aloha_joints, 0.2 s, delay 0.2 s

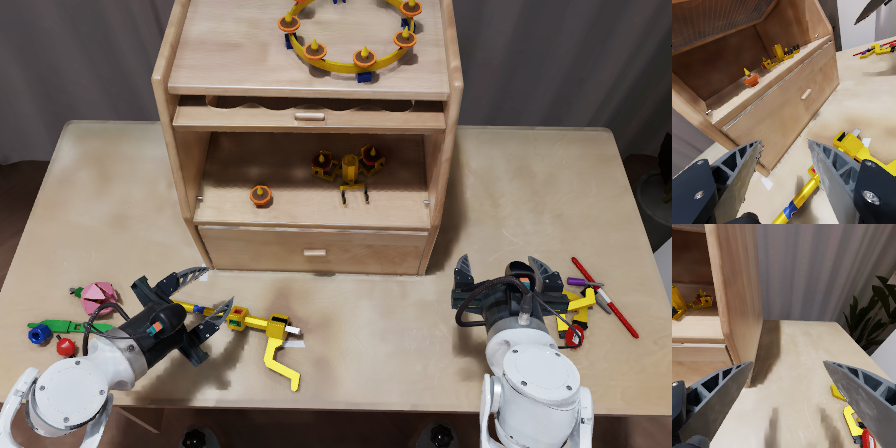R joints -109 -87 101 -130 -1 48 6, 447 -289 174, 89 -10 -44, -7 -99 8, 88. L joints 109 -59 -88 -115 5 9 -32, 426 140 125, 73 -56 -39, -68 -61 -40, 57. Camera 94 -45 861, 52 -1 -85, -1 -100 0
[1.910, -1.035, -1.538, -2.011, 0.090, 0.161, -0.558, 0.64, -1.896, -1.512, 1.765, -2.274, -0.014, 0.840, 0.112, 1.00]

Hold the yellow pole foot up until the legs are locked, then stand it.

[1.765, -0.915, -1.470, -1.935, 0.083, 0.172, -0.746, 0.64, -1.853, -1.144, 1.779, -2.254, 0.750, 1.037, -0.491, 1.00]
